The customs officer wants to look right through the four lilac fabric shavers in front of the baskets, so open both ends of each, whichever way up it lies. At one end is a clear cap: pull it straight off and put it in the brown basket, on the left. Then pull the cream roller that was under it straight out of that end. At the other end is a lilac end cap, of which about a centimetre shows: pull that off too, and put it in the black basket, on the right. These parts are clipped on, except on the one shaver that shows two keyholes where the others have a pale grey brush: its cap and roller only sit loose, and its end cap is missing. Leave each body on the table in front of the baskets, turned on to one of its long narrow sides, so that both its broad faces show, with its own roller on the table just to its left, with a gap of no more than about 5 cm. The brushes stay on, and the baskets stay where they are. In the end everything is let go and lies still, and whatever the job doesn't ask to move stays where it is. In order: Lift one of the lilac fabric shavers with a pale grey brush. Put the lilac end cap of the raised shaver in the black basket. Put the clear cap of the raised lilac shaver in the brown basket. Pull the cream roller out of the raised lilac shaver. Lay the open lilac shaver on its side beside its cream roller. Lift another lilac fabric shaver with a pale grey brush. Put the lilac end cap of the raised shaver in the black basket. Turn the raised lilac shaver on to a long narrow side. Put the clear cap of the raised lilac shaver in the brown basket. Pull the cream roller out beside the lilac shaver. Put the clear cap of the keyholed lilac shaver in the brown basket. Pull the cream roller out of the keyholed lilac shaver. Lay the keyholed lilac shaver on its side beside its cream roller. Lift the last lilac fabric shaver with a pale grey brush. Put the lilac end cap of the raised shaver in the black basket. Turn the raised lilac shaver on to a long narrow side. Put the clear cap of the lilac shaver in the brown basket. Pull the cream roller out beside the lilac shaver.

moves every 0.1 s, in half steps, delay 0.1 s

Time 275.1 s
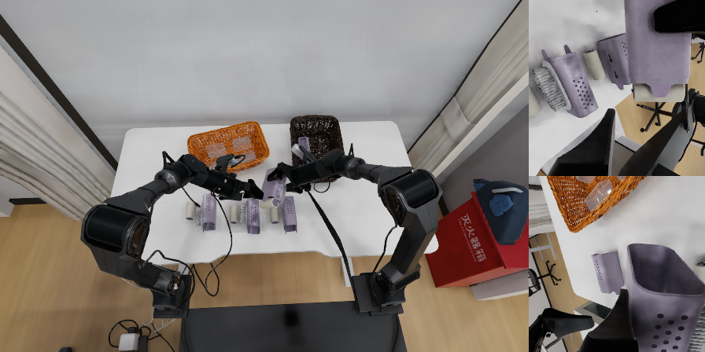C559 R513711372430570512569571484066 L492697351570571500568432472090

L505498491
L503498495
hold
hold
hold
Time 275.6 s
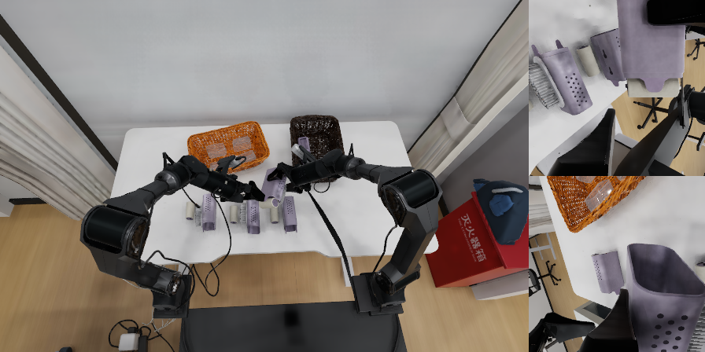C559 R513711372430570512569571484066 L493696349572570498567431472090

hold
L518516501499498498500
L538532503498496497500
L549546507
L550552512
L547552511
L543548509
